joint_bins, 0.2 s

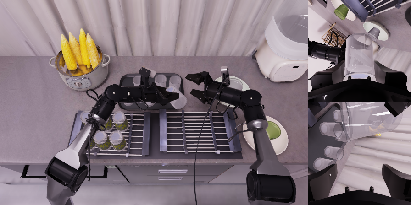R joints -4 99 -87 71 56 2, 457 -155 245, 57 74 -35, 16 32 93, 83. L joints -26 113 -112 -59 54 30, 403 -70 265, 26 -89 -36, 72 43 -55, 55. Camera 10 -11 859, 51 1 -86, -1 -100 -1

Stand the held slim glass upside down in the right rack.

129 139 118 124 127 100 248 124 132 120 143 133 132 121
